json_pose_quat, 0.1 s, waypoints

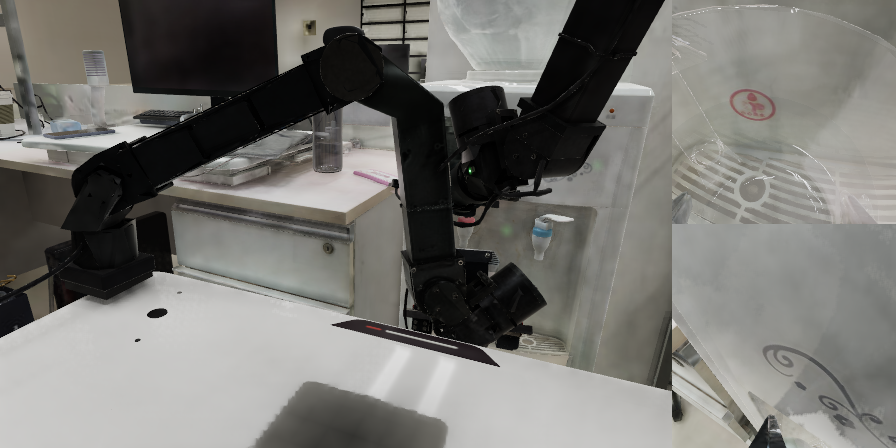R 335 24 44, 75 48 -45, 47 -87 -13, 0. L 330 -32 -134, 89 13 -45, 14 -99 -1, 73. Camera -304 -110 230, 86 40 -33, 42 -91 0
{"right": {"position": [0.335, 0.024, 0.044], "rotation": [0.184, -0.833, -0.176, -0.491], "gripper": 0.000}, "left": {"position": [0.330, -0.032, -0.134], "rotation": [0.042, -0.848, -0.054, -0.525], "gripper": 0.073}}

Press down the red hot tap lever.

{"right": {"position": [0.328, 0.006, 0.012], "rotation": [0.151, -0.857, -0.182, -0.457]}, "left": {"rotation": [0.041, -0.850, -0.055, -0.523], "gripper": 0.032}}
